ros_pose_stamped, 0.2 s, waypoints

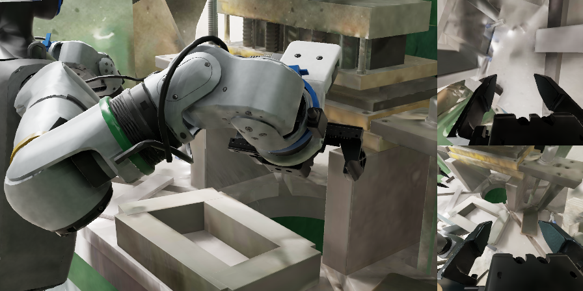R 157 -348 202, 72 38 -58, 45 -89 -2, 82. L 281 189 46, 45 -9 -89, -83 -42 -37, 64. Camera -273 -755 421, 58 75 -32, 79 -61 0
right_pose: {position: {x: 0.1572, y: -0.3475, z: 0.2021}, orientation: {x: -0.866, y: -0.203, z: -0.443, w: 0.116}}
right_gripper: {position: 0.0818}
left_pose: {position: {x: 0.2808, y: 0.1891, z: 0.0462}, orientation: {x: -0.814, y: 0.530, z: -0.220, w: 0.085}}
left_gripper: {position: 0.0641}

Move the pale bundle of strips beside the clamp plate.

right_pose: {position: {x: 0.1572, y: -0.3474, z: 0.2021}, orientation: {x: -0.866, y: -0.203, z: -0.443, w: 0.116}}
left_pose: {position: {x: 0.2733, y: 0.1760, z: 0.0441}, orientation: {x: -0.778, y: 0.593, z: -0.187, w: 0.091}}
left_gripper: {position: 0.0646}
